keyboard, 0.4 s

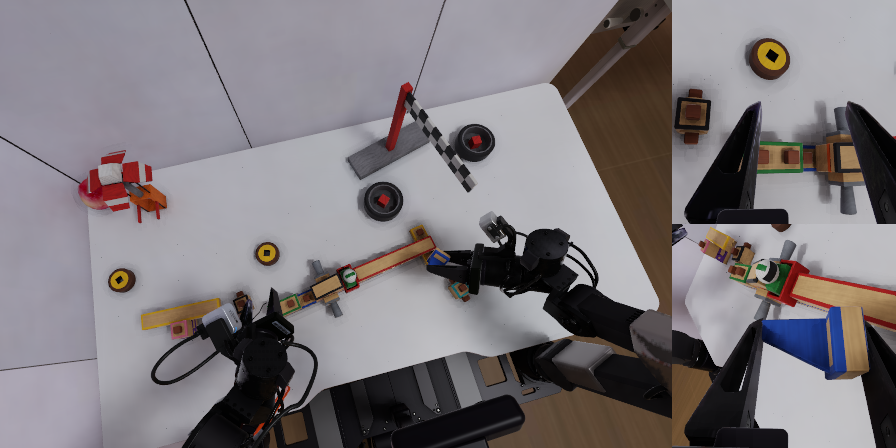R 184 690 125, -92 35 20, 40 71 58, 50. L -135 666 53, -10 58 81, 84 -38 38, 49. Camera 823, 0 96 28, 100 0 0

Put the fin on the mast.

R> a55 r12 s14 k8 q4 j3 x16 L> d20 r2 w5 i5 e8 j4 x1
